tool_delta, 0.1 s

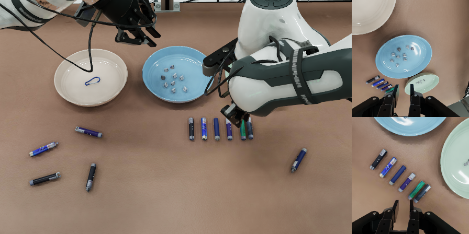R 161 767 505, 0 100 -1, 77 0 64, 24. L -51 687 689, 60 80 -3, 38 -26 89, 25. Camera 854, 1 83 55, 100 -1 0

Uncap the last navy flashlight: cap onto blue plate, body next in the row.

R465516493500501472501 L486439468509495526501
